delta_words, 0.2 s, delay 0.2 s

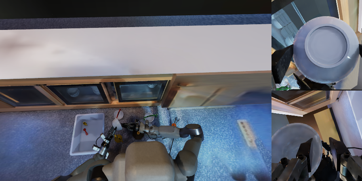R -115 1177 310, -99 -4 16, -9 95 -31, 27. L -167 1116 290, 44 -26 86, 34 -84 -42, 90. Camera 1508, 1 87 50, 100 -1 0

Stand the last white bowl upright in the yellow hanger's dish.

R left 18 up 6 near 6 tipaway 0 open 1 L right 0 close 40
